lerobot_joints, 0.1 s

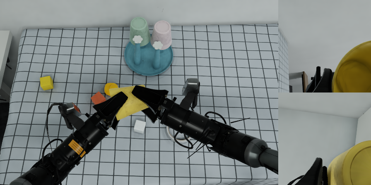R joints 38 86 -34 -27 -54 101, 280 12 271, 53 84 6, 13 -2 -99, 87. L joints -31 74 -20 20 -60 -96, 269 54 271, 66 -74 11, -16 1 99, 73. Camera 34 29 845, 41 -3 -91, -7 -100 0
{"right_j1.pos": 38.5, "right_j2.pos": 85.5, "right_j3.pos": -33.8, "right_j4.pos": -27.2, "right_j5.pos": -54.4, "right_j6.pos": 100.9, "right_grip.pos": 87, "left_j1.pos": -31.5, "left_j2.pos": 74.4, "left_j3.pos": -19.8, "left_j4.pos": 19.7, "left_j5.pos": -60.5, "left_j6.pos": -96.1, "left_grip.pos": 73}

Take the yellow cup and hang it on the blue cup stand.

{"right_j1.pos": 38.5, "right_j2.pos": 85.5, "right_j3.pos": -33.8, "right_j4.pos": -27.3, "right_j5.pos": -54.4, "right_j6.pos": 101.0, "right_grip.pos": 77, "left_j1.pos": -31.5, "left_j2.pos": 74.4, "left_j3.pos": -19.8, "left_j4.pos": 19.7, "left_j5.pos": -60.5, "left_j6.pos": -96.1, "left_grip.pos": 68}
